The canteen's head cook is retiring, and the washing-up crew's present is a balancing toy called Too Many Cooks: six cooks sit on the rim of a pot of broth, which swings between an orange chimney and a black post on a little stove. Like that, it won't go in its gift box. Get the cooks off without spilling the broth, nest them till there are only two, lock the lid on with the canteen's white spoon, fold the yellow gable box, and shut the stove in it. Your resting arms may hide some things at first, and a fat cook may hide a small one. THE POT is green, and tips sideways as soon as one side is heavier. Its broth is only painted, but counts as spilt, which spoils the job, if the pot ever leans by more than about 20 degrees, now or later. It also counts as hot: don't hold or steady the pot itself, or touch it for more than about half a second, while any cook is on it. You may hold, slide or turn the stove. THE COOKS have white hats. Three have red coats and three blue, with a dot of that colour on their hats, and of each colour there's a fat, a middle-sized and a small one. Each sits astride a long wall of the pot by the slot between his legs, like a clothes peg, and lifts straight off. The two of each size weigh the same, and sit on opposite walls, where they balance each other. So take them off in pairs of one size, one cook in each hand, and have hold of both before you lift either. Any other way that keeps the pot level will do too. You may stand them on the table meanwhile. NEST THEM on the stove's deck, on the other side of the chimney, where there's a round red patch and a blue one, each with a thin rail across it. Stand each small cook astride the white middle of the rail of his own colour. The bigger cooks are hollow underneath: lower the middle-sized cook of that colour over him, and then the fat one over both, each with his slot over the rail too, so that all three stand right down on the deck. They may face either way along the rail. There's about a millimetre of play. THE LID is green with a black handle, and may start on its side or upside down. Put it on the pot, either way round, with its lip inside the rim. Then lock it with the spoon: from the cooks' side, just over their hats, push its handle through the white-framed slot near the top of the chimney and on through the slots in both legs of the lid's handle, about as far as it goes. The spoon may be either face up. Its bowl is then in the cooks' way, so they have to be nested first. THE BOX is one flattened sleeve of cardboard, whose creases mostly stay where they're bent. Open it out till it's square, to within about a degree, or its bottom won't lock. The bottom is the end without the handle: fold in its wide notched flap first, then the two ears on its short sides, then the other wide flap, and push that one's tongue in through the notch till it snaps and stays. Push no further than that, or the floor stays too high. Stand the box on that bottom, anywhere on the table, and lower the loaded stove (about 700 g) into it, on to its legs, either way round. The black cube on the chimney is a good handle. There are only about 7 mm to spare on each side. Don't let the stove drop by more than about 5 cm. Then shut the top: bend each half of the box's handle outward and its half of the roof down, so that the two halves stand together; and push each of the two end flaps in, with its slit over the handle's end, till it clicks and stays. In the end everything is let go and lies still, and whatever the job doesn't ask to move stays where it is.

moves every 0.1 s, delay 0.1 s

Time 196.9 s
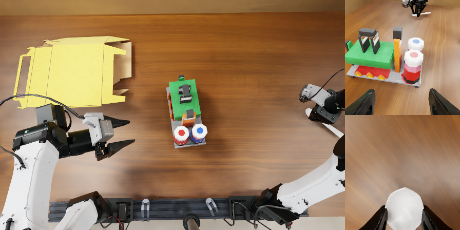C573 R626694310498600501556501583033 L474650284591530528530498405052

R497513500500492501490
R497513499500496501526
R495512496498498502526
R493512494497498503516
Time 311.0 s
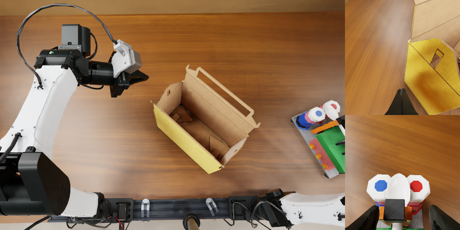C573 R628658298466556575591500541050 L484643321585549517521497402000

R492501505499500503500
R492500504
R493499504
R493499504
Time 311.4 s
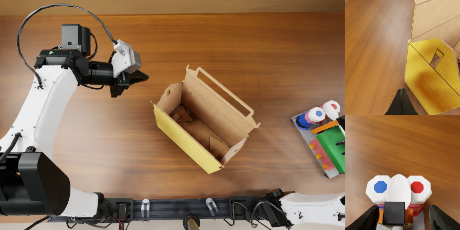C573 R628659299466556575591501540050 L484643321585549517521497402000

R493499504
R494499503
R497499501
R499498500
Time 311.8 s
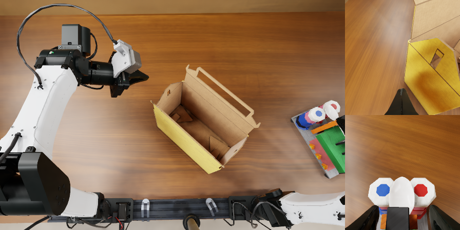C573 R626660300464556575591504541050 L484643321585549517521497402000

R499497500
R499497500
R499497500
R500497500
hold
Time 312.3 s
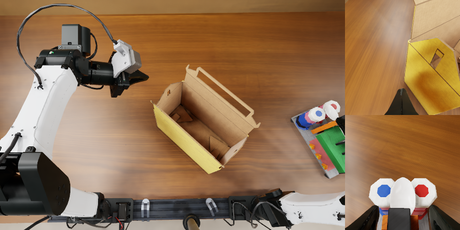C573 R626659300464556575591504541050 L484643321585549517521497402000

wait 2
R500501500
R499503500
R499505500
R498506500
